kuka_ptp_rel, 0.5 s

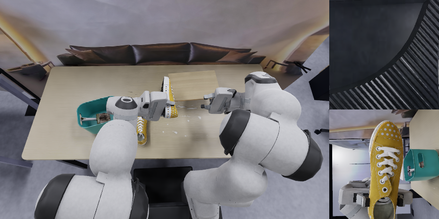R joints -11 4 -22 -140 64 72 -12, 384 -230 309, 3 100 -2, -2 -2 -100, 78. L joints 36 -24 -51 -155 -103 97 84, 357 -60 306, 3 -97 -26, 12 -25 96, 67. Camera -14 -26 1065, 44 -1 -90, -4 -100 -1

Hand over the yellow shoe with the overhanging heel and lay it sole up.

R: PTP_REL {A1 -0.30, A2 0.08, A3 0.13, A4 0.06, A5 -0.04, A6 0.03, A7 -0.18}
R: GRIP(78.0)
L: PTP_REL {A1 -0.19, A2 -11.46, A3 -11.42, A4 4.01, A5 18.59, A6 11.38, A7 -29.23}
L: GRIP(26.4)
